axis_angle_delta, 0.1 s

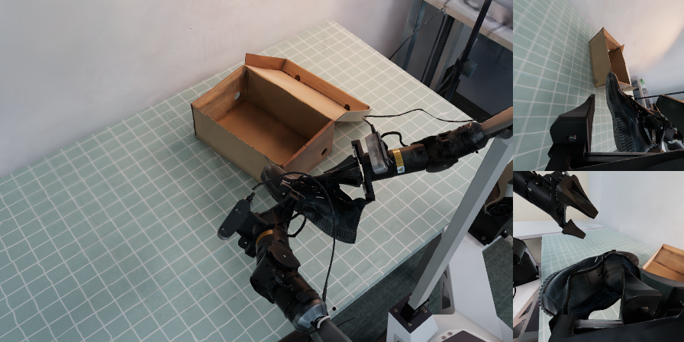R 224 14 203, 51 82 -24, 86 -51 8, 6. L 222 179 230, 70 -51 -50, 0 -70 71, 100. Camera -192 521 1042, 49 -37 -79, -60 -80 0

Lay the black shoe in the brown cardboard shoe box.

right position: 0.0 0.4 2.4; rotation: 0.73 -0.65 0.20 4.9; gripper: 0.0
left position: 0.5 -1.7 0.5; rotation: -0.74 0.58 -0.35 6.2
